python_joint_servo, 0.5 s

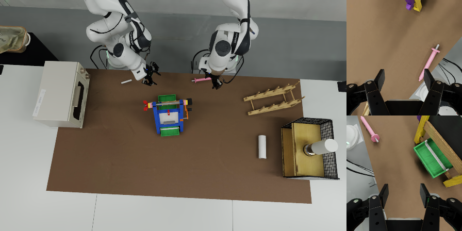R joints 28 -33 12 -162 49 143 -61, 281 -81 140, 4 52 -86, 91 -37 -18, 60. L joints 2 -41 -26 -146 -17 109 48, 327 231 220, 4 -3 -100, -84 -54 -2, 72. Camera 875 42 1449, -27 -1 -96, -4 100 0
right.servo_j([0.482, -0.571, 0.216, -2.835, 0.861, 2.498, -1.067])
right.gripper.move(0.060)
left.servo_j([0.041, -0.723, -0.449, -2.546, -0.298, 1.895, 0.843])
left.gripper.move(0.072)

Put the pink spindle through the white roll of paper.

right.servo_j([0.640, -0.331, 0.231, -2.746, 1.197, 2.674, -1.478])
left.servo_j([0.156, -0.608, -0.384, -2.435, -0.202, 1.846, 0.863])
